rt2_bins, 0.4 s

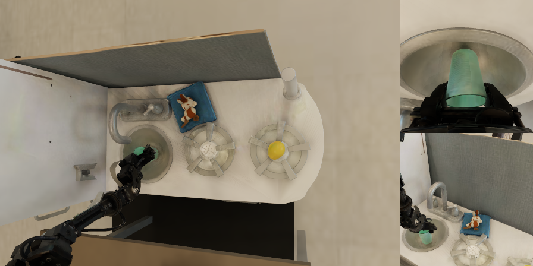R 308 158 13, 51 27 -82, -48 88 -1, 47. Camera 353 -245 732, 2 31 -95, 2 -95 -31

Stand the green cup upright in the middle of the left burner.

0 114 97 185 128 128 109 118
